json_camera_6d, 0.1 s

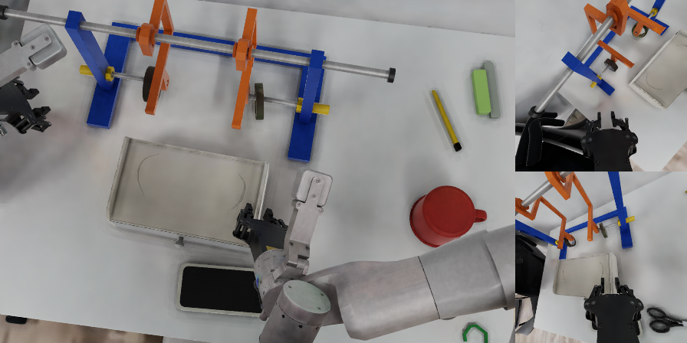R 2 67 1004, -16 -44 88, 92 26 30, 26. L -333 -103 992, 25 -11 96, 56 83 -5, 25. Camera 1100, 0 -26 -97
{"right": {"position": [0.002, 0.067, 1.004], "rotation": [0.367, -0.856, -0.364, 0.916, 0.265, 0.300], "gripper": 0.026}, "left": {"position": [-0.333, -0.103, 0.992], "rotation": [0.788, -0.554, -0.270, 0.562, 0.825, -0.053], "gripper": 0.025}}

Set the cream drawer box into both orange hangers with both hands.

{"right": {"position": [0.002, 0.067, 1.004], "rotation": [0.366, -0.856, -0.365, 0.917, 0.263, 0.301], "gripper": 0.024}, "left": {"position": [-0.327, -0.071, 0.985], "rotation": [0.616, -0.737, -0.279, 0.733, 0.666, -0.141], "gripper": 0.024}}
